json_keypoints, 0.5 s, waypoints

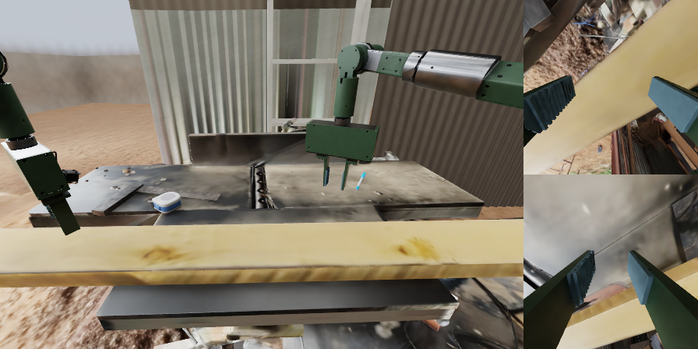R 652 -180 81, 4 -2 -100, -50 -86 0, 38. L 500 405 81, 3 -3 -100, -61 -80 1, 86. Base. Camera 128 1 347, 91 1 -42, 1 -100 -1
{"right": {"points": [647.8, -177.6, 200.8, 666.9, -155.3, 80.8, 637.6, -205.6, 80.9]}, "left": {"points": [496.1, 409.0, 201.2, 467.5, 363.0, 81.7, 531.7, 447.3, 80.9]}, "base": [0.0, 0.0, 0.000]}

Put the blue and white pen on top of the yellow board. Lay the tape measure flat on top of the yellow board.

{"right": {"points": [647.8, -177.6, 200.7, 666.4, -156.1, 80.7, 638.0, -204.9, 80.9]}, "left": {"points": [496.0, 409.2, 201.2, 467.5, 363.1, 81.8, 531.7, 447.4, 80.9]}, "base": [19.2, -15.8, -0.002]}
